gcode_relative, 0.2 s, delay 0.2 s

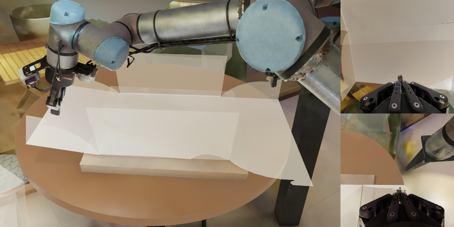R 238 -105 93, -2 -14 -99, -100 7 1, 0. L 879 9 64, 28 -17 -95, 9 99 -14, 0. Camera 589 906 604, -3 -85 -52, -100 3 1

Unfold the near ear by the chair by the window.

T1 G91 G1 X-0.6 Y-9.1 Z-6.8 A0.2 B0.6 C0.2 S0.1
T2 G91 G1 X0.8 Y0.1 Z-2.4 A0.2 B0.1 C0.1 S0.2
